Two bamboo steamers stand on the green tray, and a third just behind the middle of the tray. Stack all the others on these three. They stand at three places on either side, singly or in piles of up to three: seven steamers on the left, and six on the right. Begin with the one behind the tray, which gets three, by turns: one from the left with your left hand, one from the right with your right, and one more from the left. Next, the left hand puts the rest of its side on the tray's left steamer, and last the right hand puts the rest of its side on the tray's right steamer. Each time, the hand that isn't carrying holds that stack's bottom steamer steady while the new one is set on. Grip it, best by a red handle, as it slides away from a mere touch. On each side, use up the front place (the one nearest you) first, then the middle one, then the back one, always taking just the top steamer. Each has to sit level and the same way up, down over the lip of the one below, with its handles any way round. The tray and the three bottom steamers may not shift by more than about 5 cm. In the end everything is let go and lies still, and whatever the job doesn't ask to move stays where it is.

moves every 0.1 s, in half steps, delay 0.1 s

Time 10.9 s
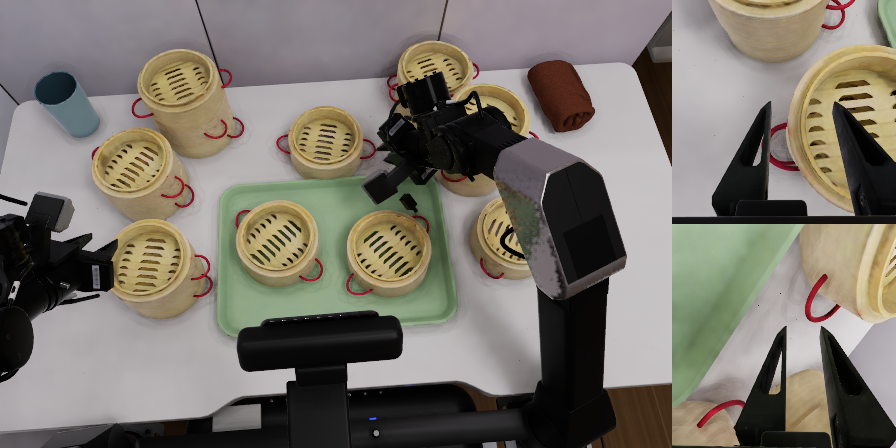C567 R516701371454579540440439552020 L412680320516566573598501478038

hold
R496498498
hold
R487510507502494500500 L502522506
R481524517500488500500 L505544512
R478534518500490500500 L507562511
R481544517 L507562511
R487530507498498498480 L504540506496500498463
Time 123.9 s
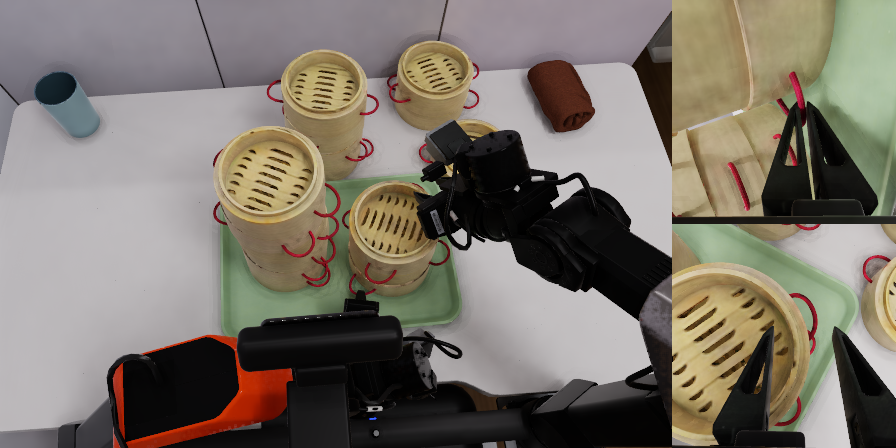C567 R530667336460567562583499555035 L503704308508550586491587451004

R570512574502508502500
R574538580498508502500
R574558582498508500500
R572568580498508500500
R570574578496506500500
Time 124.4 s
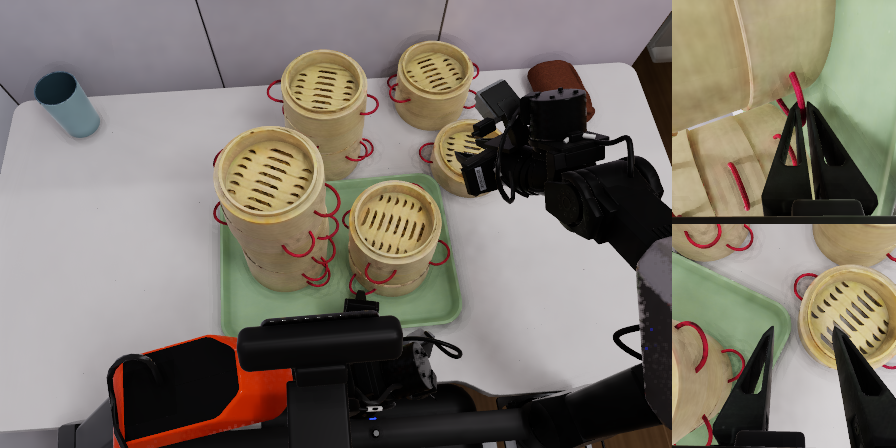C567 R546672353462565565586499551035 L503704308508550586491587451004

R572574578496506500500
R570572578496506500500
R568572576496506500500
R553558562
R540546547498504502500
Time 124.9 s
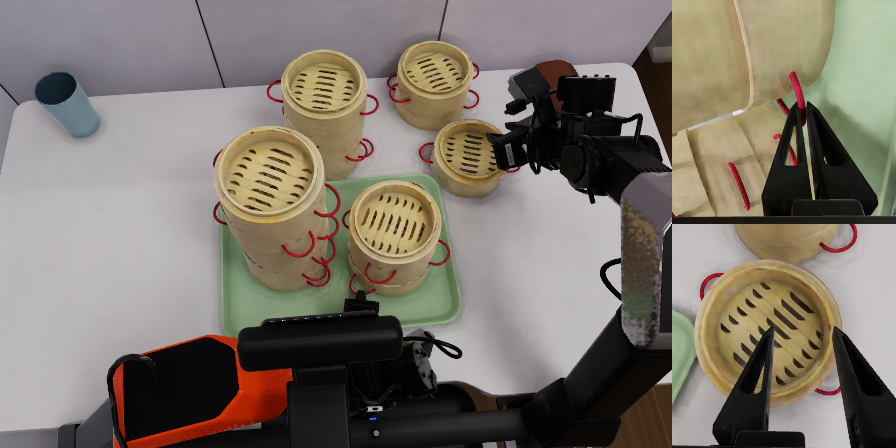C567 R564689372466567566589499546035 L503704308508550586491587451004

R520524526
R507506511
R500494504
R498492502
R498492502
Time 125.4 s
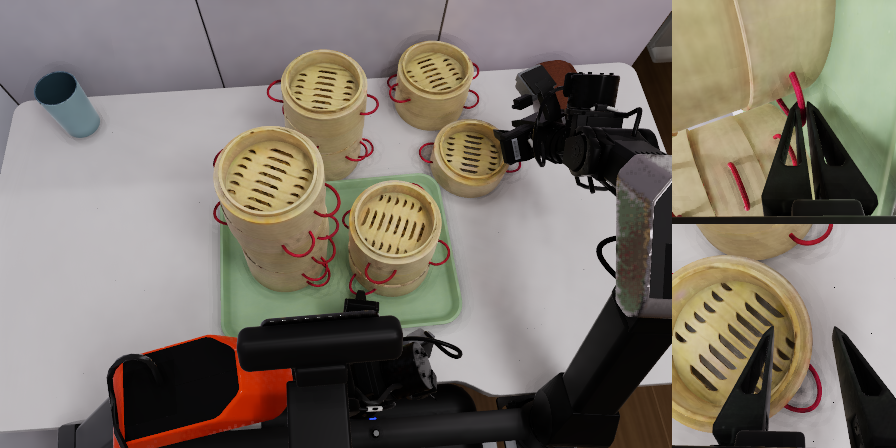C567 R567694375467568566589500545035 L503704308508550586491587451004

R498492500
R498494500
R498494500
R500496500
hold
